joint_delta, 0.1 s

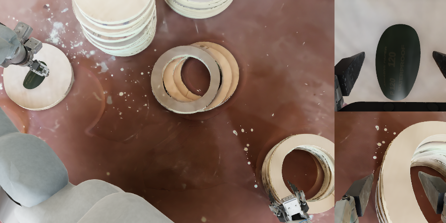R joints -70 31 -5 92 14 3 -20, 376 -225 128, 48 56 -67, 86 -46 23, 61. L joints 22 -15 81 -57 -100 20 16, 217 662 41, 7 0 -100, 17 -98 1, 86. Camera 116 12 1432, 18 14 -97, 60 -80 0

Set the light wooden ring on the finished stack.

R483463516545526483505501 L474544493448519521486501
